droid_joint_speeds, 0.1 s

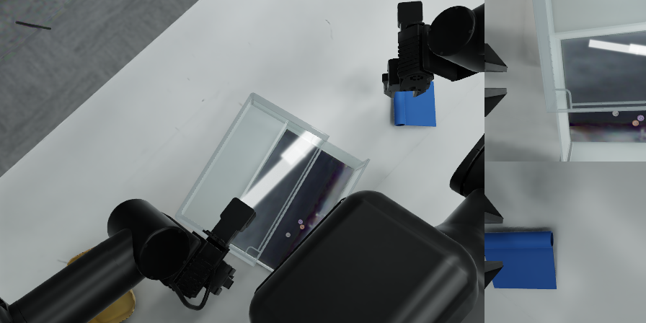R joints 32 -104 26 -124 -155 -6 -49, 166 -448 88, -18 -17 -97, -70 -67 25, 40. L joints -81 33 -113 -124 113 69 33, 169 113 132, -21 1 -98, -96 -17 21, 17. Camera 192 27 1030, 12 -11 -99, -70 -71 0

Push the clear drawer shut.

[0.00, 0.00, 0.00, 0.00, 0.00, 0.00, 0.00, 0.63, 0.09, -0.41, -0.08, 0.11, 0.60, -0.33, 0.52, 0.83]
